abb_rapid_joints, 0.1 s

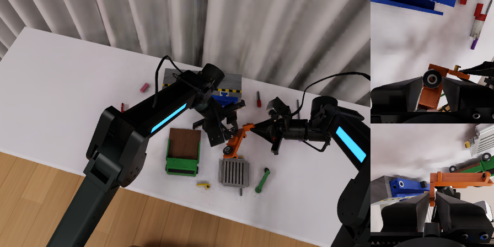R joints -6 140 97 -47 -56 -72, 456 -146 82, 8 84 -54, -93 26 26, 8. L joints -26 151 122 -46 40 137, 449 -80 68, -11 -68 -73, 27 -73 63, 30. Camera 149 6 763, 38 7 -92, 20 -98 0
T_ROB_R: MoveAbsJ [-6.4,140.2,97.3,-47.0,-56.0,-71.7], vmax, fine, tool0;
T_ROB_R: g_MoveTo 8.0;
T_ROB_L: MoveAbsJ [-25.6,151.4,121.9,-46.0,40.5,137.0], vmax, fine, tool0;
T_ROB_L: g_MoveTo 30.0;

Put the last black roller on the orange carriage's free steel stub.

T_ROB_R: MoveAbsJ [-6.3,140.5,97.8,-47.7,-57.4,-72.4], vmax, fine, tool0;
T_ROB_R: g_MoveTo 0.0;
T_ROB_L: MoveAbsJ [-25.5,152.0,123.3,-47.4,40.8,137.6], vmax, fine, tool0;
T_ROB_L: g_MoveTo 0.0;
